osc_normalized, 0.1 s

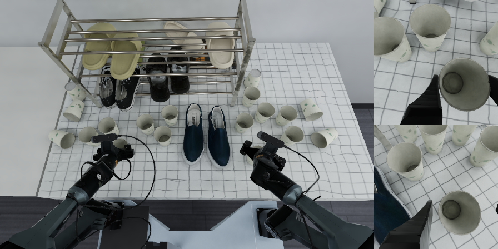R 235 -265 112, 53 -28 -81, -46 -89 0, 99. L 236 291 85, 59 11 -80, 18 -98 0, 72. Camera 1 -4 869, 41 3 -91, 4 -100 -2

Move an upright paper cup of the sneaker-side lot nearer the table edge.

[0.050, -0.075, 0.007, 0.003, 0.000, -0.008, -0.99, -0.003, 0.000, 0.027, 0.000, -0.005, 0.000, -0.41]
